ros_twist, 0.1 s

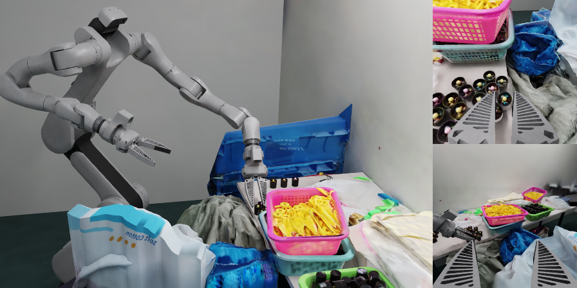R 340 -259 284, 93 1 -36, 1 -100 1, 119. L 643 -33 45, 30 -64 -71, -91 -42 0, 35. Camera 1068 -1665 907, -32 88 -34, 94 34 0

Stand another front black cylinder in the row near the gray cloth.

right_twist: {linear: {x: 0.000, y: 0.000, z: 0.000}, angular: {x: 0.00, y: 0.00, z: 0.00}}
right_gripper: {position: 0.119}
left_twist: {linear: {x: -0.005, y: -0.002, z: 0.002}, angular: {x: 0.00, y: 0.02, z: -0.02}}
left_gripper: {position: 0.037}
